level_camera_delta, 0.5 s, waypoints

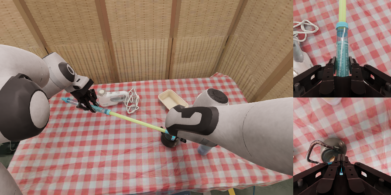R 160 700 356, -19 98 8, -33 1 -94, 1. L -278 698 519, 42 90 -15, -33 0 -94, 25. Camera 834, 0 76 65, 100 0 0

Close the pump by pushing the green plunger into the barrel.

R432503532499500500499 L500499501500500500475
